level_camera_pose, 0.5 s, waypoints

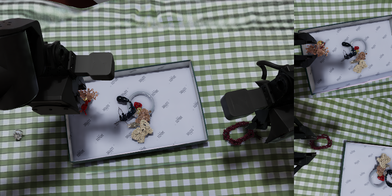R 237 805 204, -20 98 -5, -26 0 97, 28. L -162 804 261, 19 98 -1, -3 -1 -100, 26. Camera 904, 0 95 30, 100 0 0
R559701301480598495474500597028 L460701315519598499497499400026

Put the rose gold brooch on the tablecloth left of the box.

R526702309459591501502500600029 L426707322511599500497500400000
